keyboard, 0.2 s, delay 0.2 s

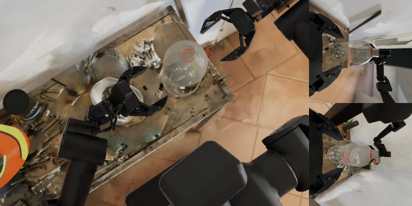R 165 1154 373, -75 43 -50, -55 0 83, 103. L 17 1156 273, 75 42 52, 57 -1 -82, 103. Camera 1350, 0 98 18, 100 0 0

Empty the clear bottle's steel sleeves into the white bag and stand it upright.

R> a1 s1
